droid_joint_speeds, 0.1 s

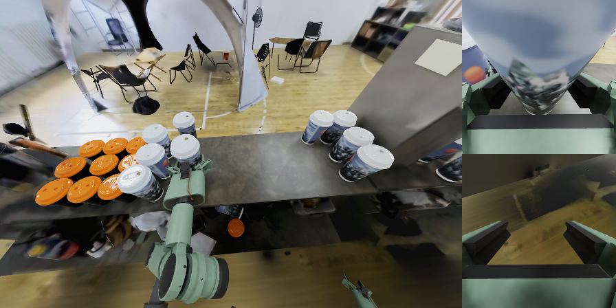R joints 111 -86 -75 -43 22 19 -14, 720 -429 -728, 72 -1 -70, -1 -100 0, 75. L joints 11 57 -66 -98 -1 117 -44, 749 601 91, 79 50 -35, 54 -84 1, 68. Torso joints 353. Base. Camera 548 355 483, 56 24 -79, 37 -93 -1

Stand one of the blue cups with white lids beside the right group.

[0.00, 0.00, 0.00, 0.00, 0.00, 0.00, 0.00, 0.00, -0.11, 0.17, 0.01, 0.32, -0.02, -0.20, 0.07, 0.15, 0.000, 0.000, 0.000, 0.02]
